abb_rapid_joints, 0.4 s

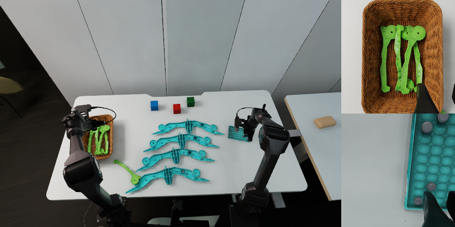R joints -19 121 -79 -1 49 -91, 381 -422 41, 1 -1 -100, 97 -25 2, 20. L joints 24 94 -75 -10 53 21, 373 438 233, 36 5 -93, 10 -99 -1, 31. Camera -147 49 1095, 56 -2 -83, -6 -100 -2
T_ROB_R: MoveAbsJ [-19.4,121.1,-78.6,-1.4,48.6,-91.5], vmax, fine, tool0;
T_ROB_R: g_MoveTo 20.2;
T_ROB_L: MoveAbsJ [23.9,94.1,-74.6,-9.5,53.2,20.9], vmax, fine, tool0;
T_ROB_L: g_MoveTo 30.9;

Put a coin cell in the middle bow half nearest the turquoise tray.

T_ROB_R: MoveAbsJ [-19.8,120.9,-78.8,-0.8,49.6,-92.1], vmax, fine, tool0;
T_ROB_R: g_MoveTo 19.6;
T_ROB_L: MoveAbsJ [24.1,93.9,-74.7,-10.0,53.9,21.1], vmax, fine, tool0;
T_ROB_L: g_MoveTo 31.9;
